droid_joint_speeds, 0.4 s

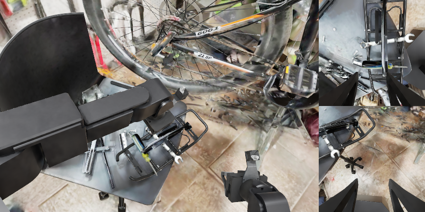R joints 2 33 22 -121 -32 -33 58, 369 -224 99, 66 14 -73, 5 -99 -15, 50. L joints 78 -10 -95 72 76 5 -78, 515 -3 166, 10 2 -99, -85 -52 -10, 45. Camera 156 42 826, 53 -9 -84, -8 -100 5

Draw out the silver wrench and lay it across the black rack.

[0.00, 0.00, 0.00, 0.00, 0.00, 0.00, 0.00, 0.50, 0.00, 0.00, 0.00, 0.00, 0.00, 0.00, 0.00, 0.54]
